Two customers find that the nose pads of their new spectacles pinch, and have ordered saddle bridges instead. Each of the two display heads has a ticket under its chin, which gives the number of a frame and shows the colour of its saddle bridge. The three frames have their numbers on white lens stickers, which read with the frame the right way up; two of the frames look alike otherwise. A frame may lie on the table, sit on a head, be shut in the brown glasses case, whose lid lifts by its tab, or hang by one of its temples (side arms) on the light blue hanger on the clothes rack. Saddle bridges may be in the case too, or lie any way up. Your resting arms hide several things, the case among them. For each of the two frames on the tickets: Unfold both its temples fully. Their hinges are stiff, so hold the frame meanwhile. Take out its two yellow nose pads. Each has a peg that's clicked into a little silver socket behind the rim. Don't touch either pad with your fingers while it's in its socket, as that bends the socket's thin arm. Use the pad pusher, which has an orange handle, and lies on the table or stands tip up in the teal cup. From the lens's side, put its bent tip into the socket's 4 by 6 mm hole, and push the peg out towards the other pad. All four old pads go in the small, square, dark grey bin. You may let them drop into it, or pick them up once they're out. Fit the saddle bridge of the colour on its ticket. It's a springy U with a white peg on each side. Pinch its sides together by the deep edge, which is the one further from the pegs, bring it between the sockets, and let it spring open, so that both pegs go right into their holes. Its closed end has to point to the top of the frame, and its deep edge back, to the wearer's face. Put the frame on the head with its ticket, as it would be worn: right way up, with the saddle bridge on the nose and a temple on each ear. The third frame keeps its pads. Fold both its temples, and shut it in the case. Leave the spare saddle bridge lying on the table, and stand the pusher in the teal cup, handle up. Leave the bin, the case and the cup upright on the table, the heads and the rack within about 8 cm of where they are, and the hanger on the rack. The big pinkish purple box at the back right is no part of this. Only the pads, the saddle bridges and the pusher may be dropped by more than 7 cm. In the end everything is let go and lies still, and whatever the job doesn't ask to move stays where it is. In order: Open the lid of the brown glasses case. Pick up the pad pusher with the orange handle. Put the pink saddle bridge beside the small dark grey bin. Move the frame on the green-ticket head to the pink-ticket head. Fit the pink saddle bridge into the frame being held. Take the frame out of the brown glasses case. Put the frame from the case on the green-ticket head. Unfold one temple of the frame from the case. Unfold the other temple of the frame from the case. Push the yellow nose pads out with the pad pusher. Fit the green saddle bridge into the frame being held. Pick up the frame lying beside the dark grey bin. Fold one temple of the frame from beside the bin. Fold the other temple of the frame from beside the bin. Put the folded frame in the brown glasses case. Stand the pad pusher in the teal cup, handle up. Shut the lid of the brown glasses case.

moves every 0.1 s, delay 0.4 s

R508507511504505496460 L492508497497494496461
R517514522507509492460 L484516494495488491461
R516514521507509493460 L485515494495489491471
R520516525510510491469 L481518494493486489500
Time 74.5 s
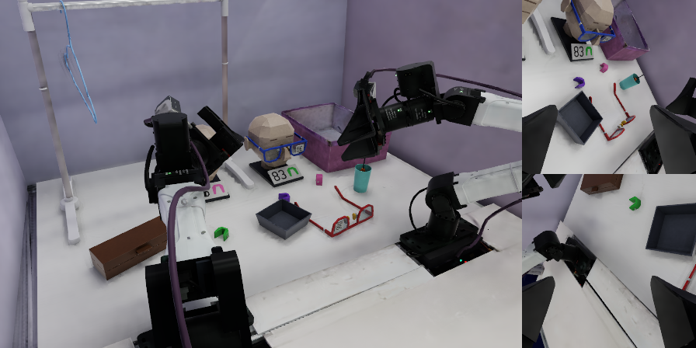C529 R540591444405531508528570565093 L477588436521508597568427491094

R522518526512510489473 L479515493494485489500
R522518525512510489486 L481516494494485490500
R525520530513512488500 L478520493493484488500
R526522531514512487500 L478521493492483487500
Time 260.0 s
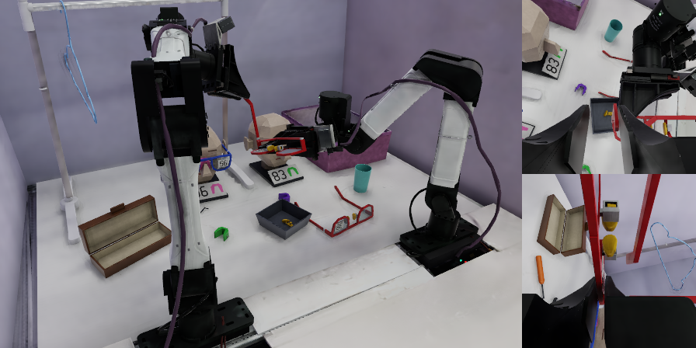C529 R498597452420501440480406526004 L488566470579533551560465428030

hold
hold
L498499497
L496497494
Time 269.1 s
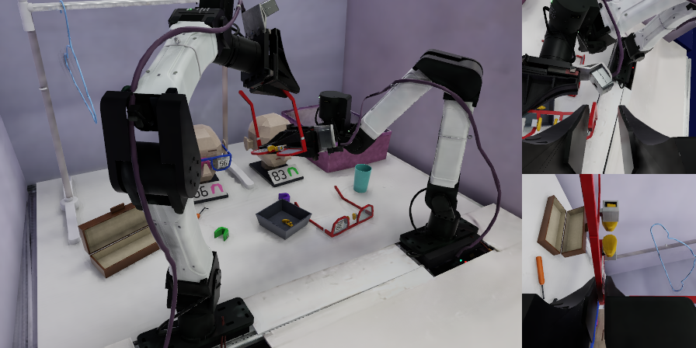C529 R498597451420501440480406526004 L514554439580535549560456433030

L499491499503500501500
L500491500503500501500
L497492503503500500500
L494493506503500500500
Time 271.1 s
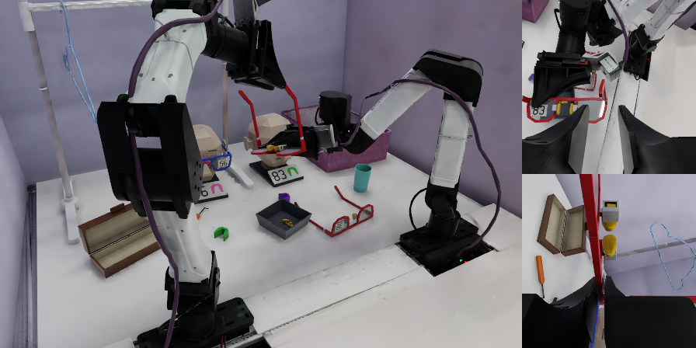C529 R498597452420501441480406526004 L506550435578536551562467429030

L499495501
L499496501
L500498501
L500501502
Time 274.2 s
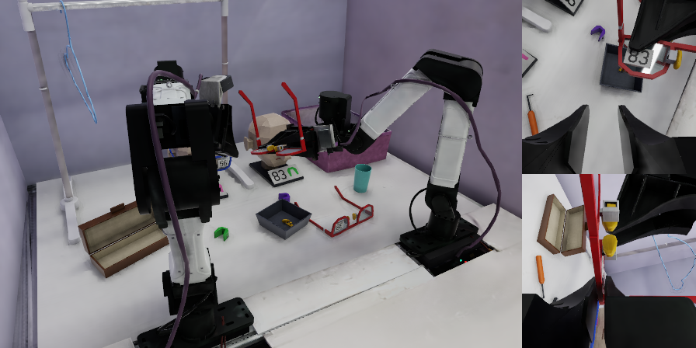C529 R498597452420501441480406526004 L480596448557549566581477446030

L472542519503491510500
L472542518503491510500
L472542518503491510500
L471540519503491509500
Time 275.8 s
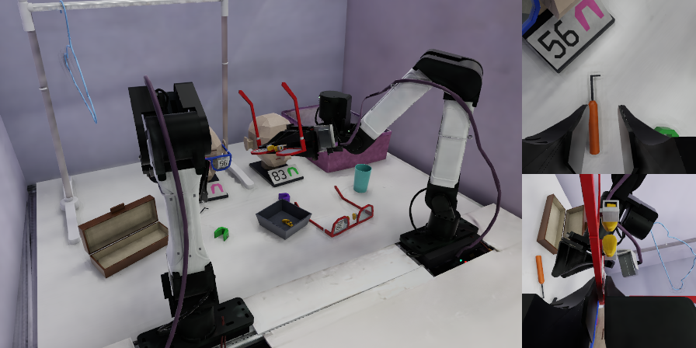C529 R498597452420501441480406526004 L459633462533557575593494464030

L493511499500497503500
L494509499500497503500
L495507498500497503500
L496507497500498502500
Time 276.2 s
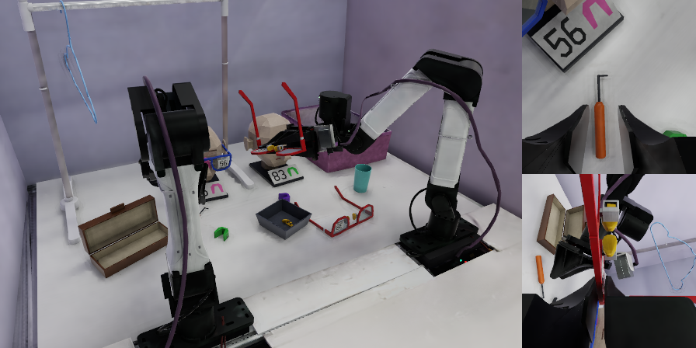C529 R498597452420501441480406526004 L458636463531558576594495465030

L497507497
L497507496
L497507497
L498504498
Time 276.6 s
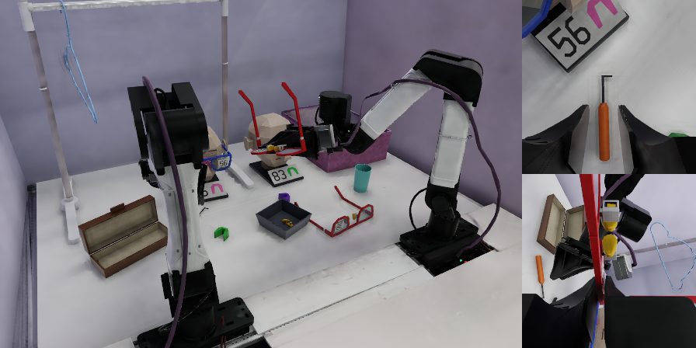C529 R498597452420501441480406526004 L457636464530557576594496466030

L498501500
hold
hold
hold
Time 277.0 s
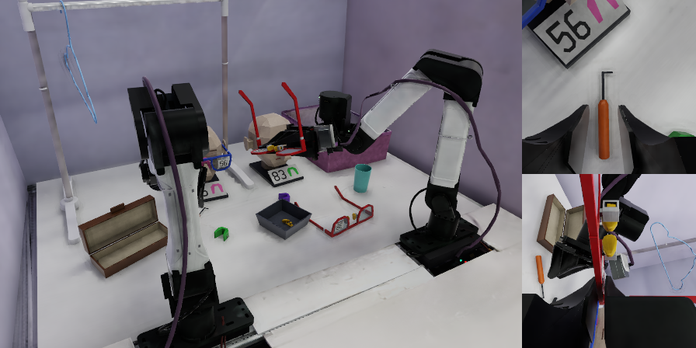C529 R498597452420501441480406526004 L456638463529558576594497466030

hold
L500507500
L500514501
L500514501
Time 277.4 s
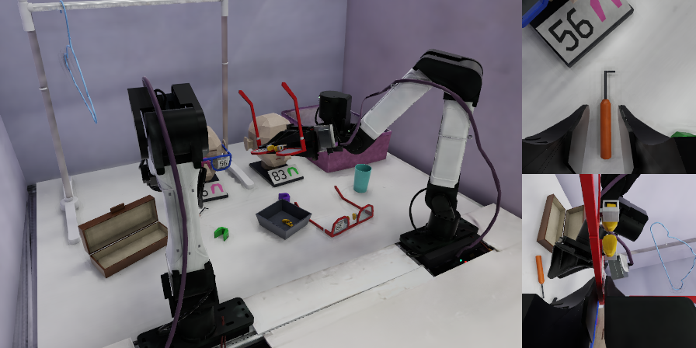C529 R498597452420501441480406526004 L456638463528558576594498467030

L501515501
L500510503
L500509504
L500506503
L500506502
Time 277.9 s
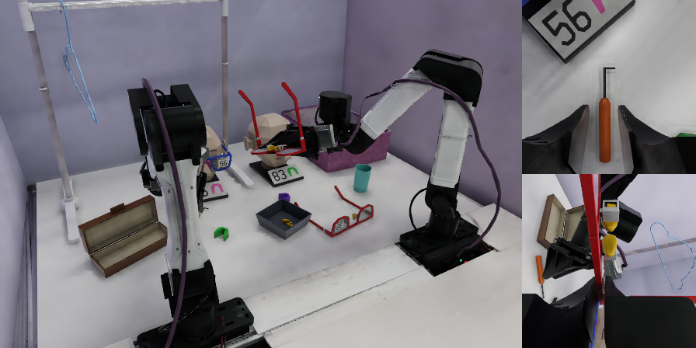C529 R498597452420501441480406526004 L456642462528559575594497467030

L500505502
L500506502
L501508501
L501508501
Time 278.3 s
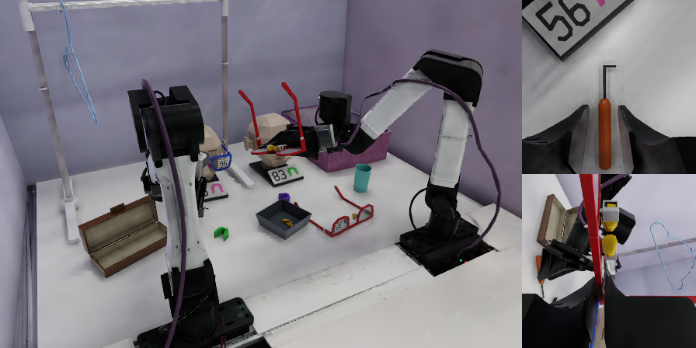C529 R498597452420501441480406526004 L456645463528559576594497467030

L500506501
L501503501
hold
hold
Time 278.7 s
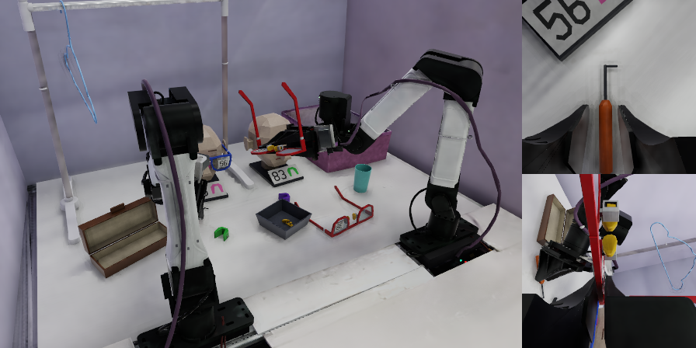C529 R498597452420501441480406526004 L456647463528558576594497467030

hold
L501501500500500500470
L501501500499500500470
L501501500499500500481
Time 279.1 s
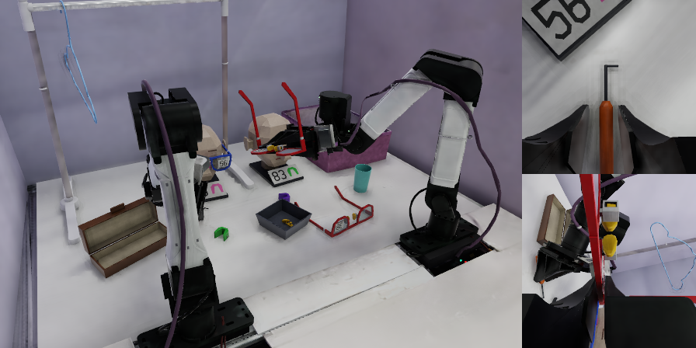C529 R498597452420501441480406526004 L456648463528558577594498467030

L501501500499500500489
L501501500499500500489
L501501500499500500489
hold
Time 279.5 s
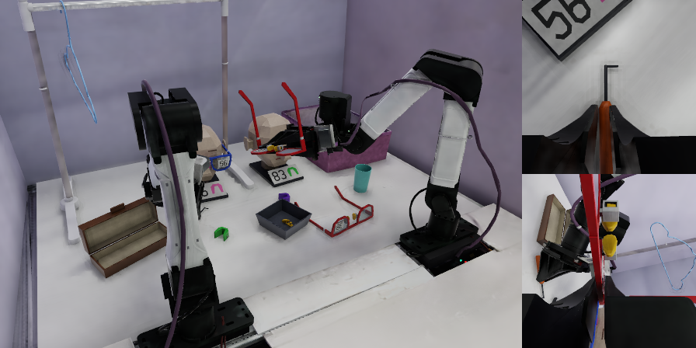C529 R498597452420501441480406526004 L456648463528558577594498467012

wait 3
R502511506502502499496 L499488499
R503523511504503499497 L500475499
R505536517507505498496 L506466498500504499490
R507548521508507497496 L512457499502509497490
R508543518508506498496 L514458503504511497490
R508540518510506499497 L521464501504515495490
R507539520511507500496 L528470497503519494490
R506536520511507500496 L530472496503520493490
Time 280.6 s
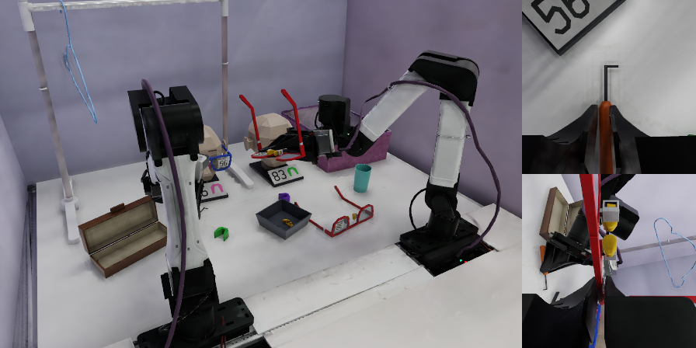C529 R499604455418504443479405523004 L456644462528561575594497467012

R507540521511507500496 L532468497504522493490
R507540521512507500496 L535465498506523492490
R507536519511507501496 L534467498506522492490
R506525513509505501496 L538466496506525491490
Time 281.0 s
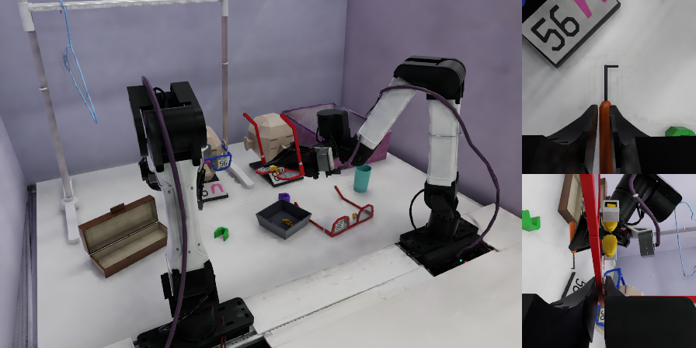C529 R501617460415510448477404518004 L459639462538560570590493458012

R504511507507503502496 L540464494505527490490
R502500504505501502497 L544463494505530489490
R501499503504501502496 L546465491504531488490
R502501502 L548470487502531487490
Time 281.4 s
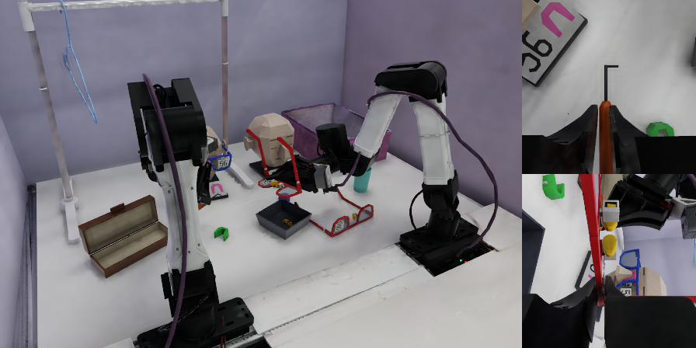C529 R503629466412516454476404513004 L466634462551558564582489444012

R502501502 L547473484500530487490
R502501502 L538477485501523488490
R502502501 L535483488501518489490
L531489490501513490490
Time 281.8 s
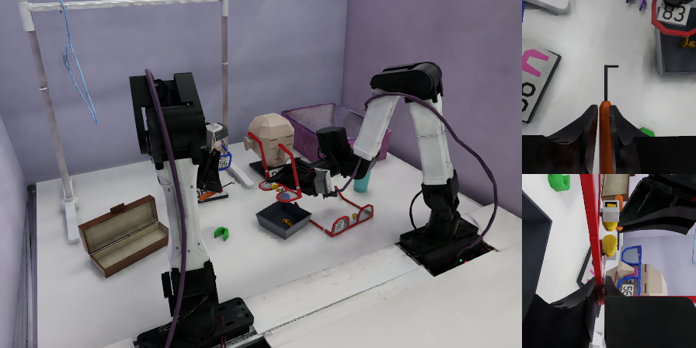C529 R502628466412516455478403509004 L475625463568553551565488425012

L530490494501511491490
L528489498502510491490
L521487499502507492490
L518487501503505493490
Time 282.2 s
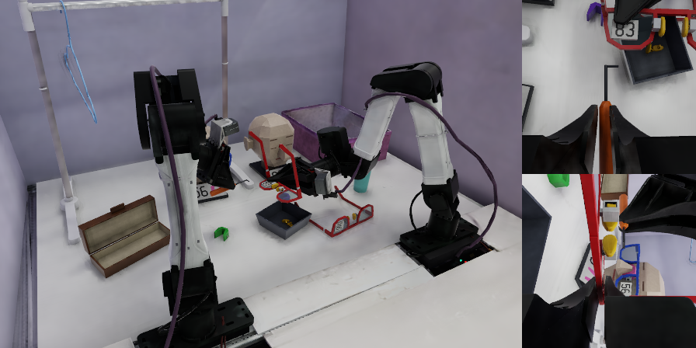C529 R503629467412516456478403508004 L483623461578550538551484415012

L517488502503504493490
L518490502503504493490
L518492502502503493490
L518494501501503493490
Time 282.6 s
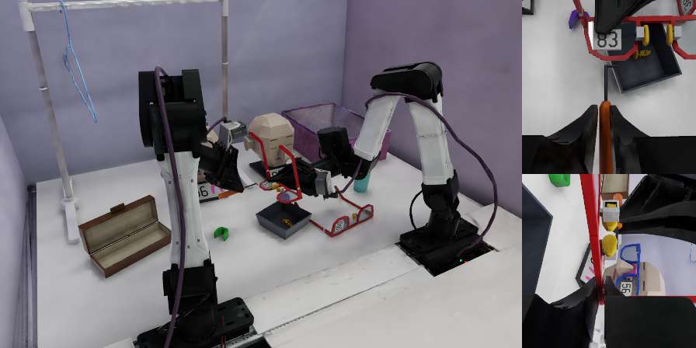C529 R503629467412516456478403508004 L487624460581549533546482413012

L516495499501503493490
L513496497500503493490
L511495495499502493490
L511495495499502493490
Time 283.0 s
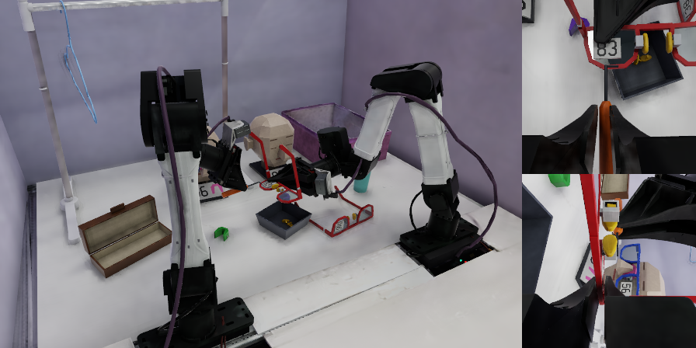C529 R503629467412516456479403508004 L489624462581548533545485412012

L511495494499502494490
L511495494499503494490
L510494494499503494490
L507494496500502495490
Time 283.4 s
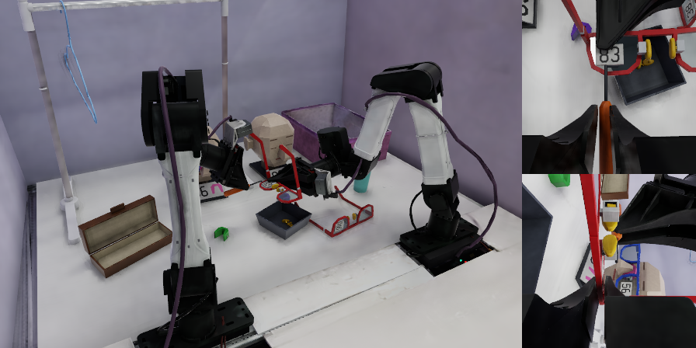C529 R503629467412516456479403508004 L490624463581547534545485412012

L504495497500501497490
L502497498
L501498500
L500498500
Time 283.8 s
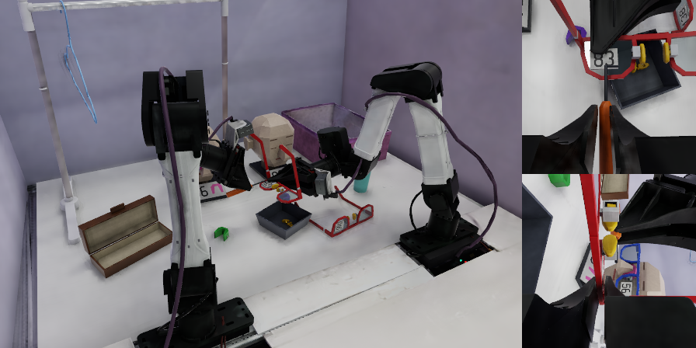C529 R503629467412516456479403508004 L492623462584544532543482411012

hold
hold
L499498500
L499498501
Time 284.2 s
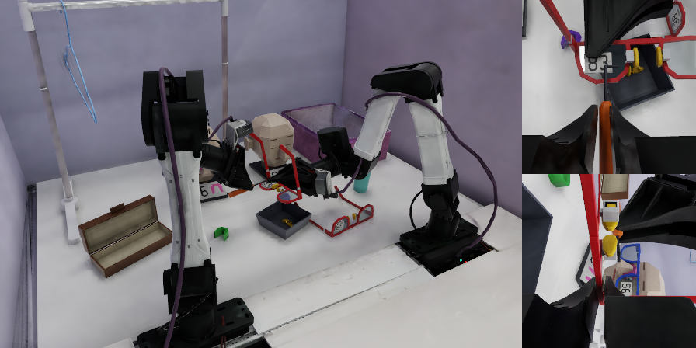C529 R503629467412516456479403508004 L493623461585543531542481411012

L499498501
L499498501
L499498501
L499498501
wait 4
L501502501
L503503501
L506505501
L507506500
L507507500
L505507501
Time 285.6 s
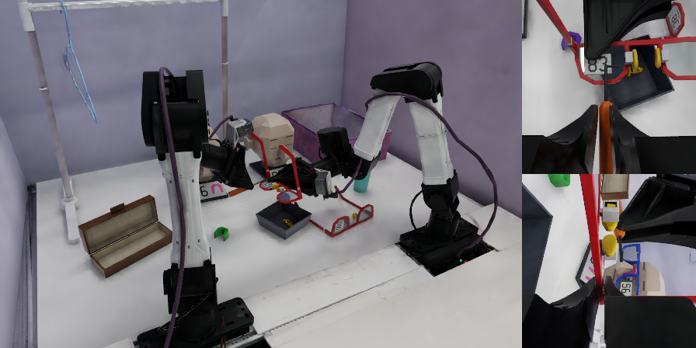C529 R503629467412516456479403508004 L493623462585543532542482411012

L502505502
L500504502
L499503501
L500503499
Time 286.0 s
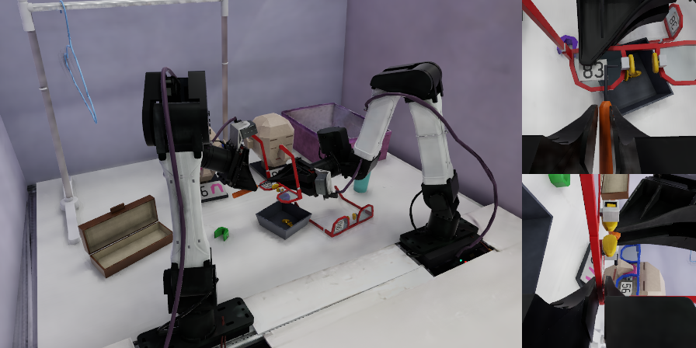C529 R503629467412516456478403508004 L496624461585542531541482411012

L500503497
L501502497
L500502497
L500502497
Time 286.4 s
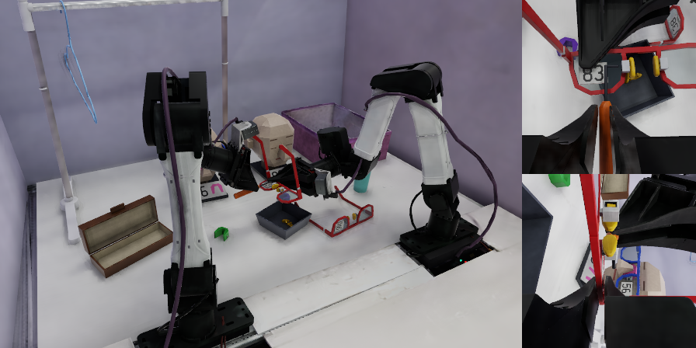C529 R503629467412516456478403508004 L496624462585542531541482411012

L501502497
L501502498
L501502498
L501502498
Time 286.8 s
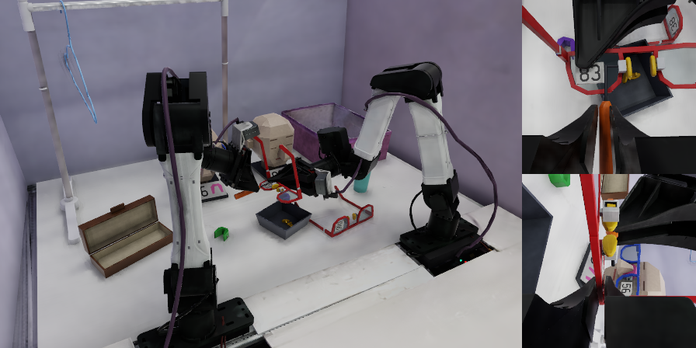C529 R503629467412516456478403508004 L496624461585542532542483411012

L501502498
L500502498
L500502498
L500502499
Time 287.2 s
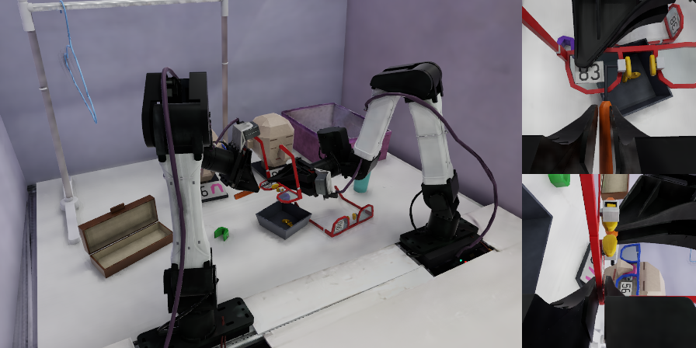C529 R503629467412516456478403508004 L497624461585543532542483411012

L500502499
L500502499
L500502499
hold
hold
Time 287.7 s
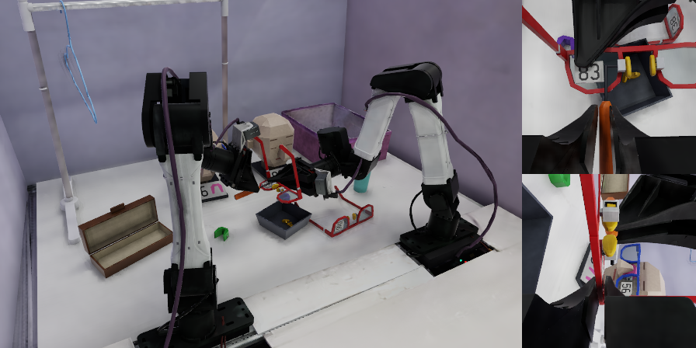C529 R503629467412516456478403508004 L497624461585543532542483411012

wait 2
L499501501
L498501503
L497501505
L497501507
L497501506
L497501507
L497501507
L497501507
L497502506
L498502506
L498503506
L499502505
L499500505
L499499505
L498499505
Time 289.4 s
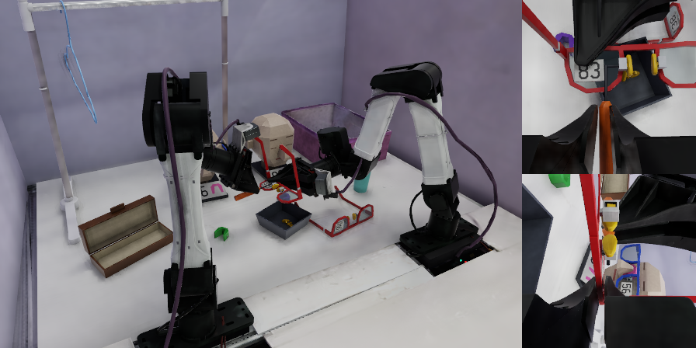C529 R503629467412516456478403508004 L497626461585544531543480412013

L499499505
L499499504
L500498503
L500498501
L501498499
L502498498
L502498496
L502498495
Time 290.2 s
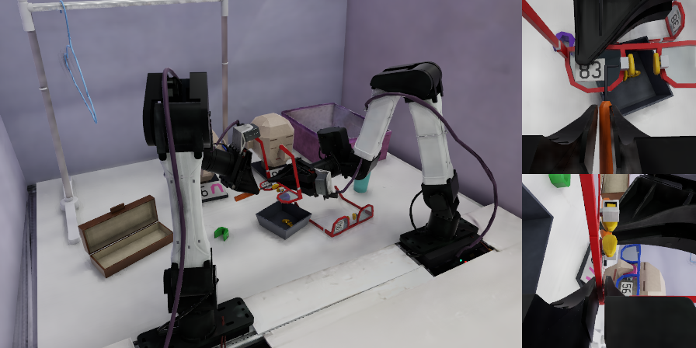C529 R503629467412516456478403508004 L497626461584544531543481412013

L502499495
L502499495
L502499495
L502499494
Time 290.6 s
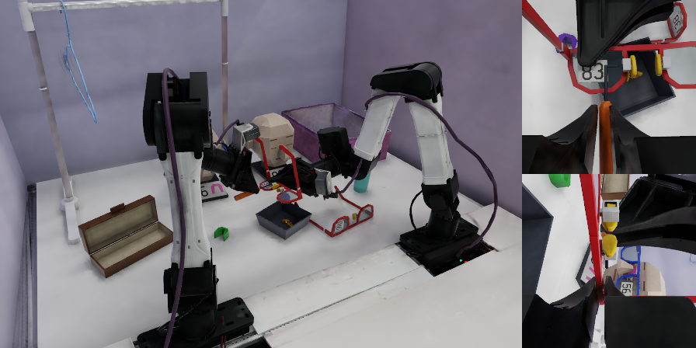C529 R503629467412516456478403508004 L496626461584543532543482411013

L502499494
L502498495
L501497497
L501498499
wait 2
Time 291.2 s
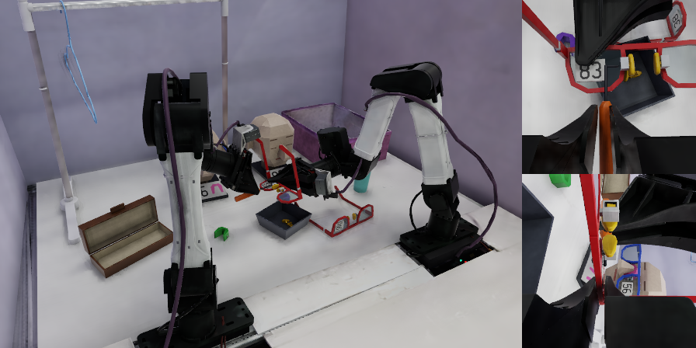C529 R503629467412516456478403508004 L497626460584543532542482411013

hold
hold
L501500498
L501500497
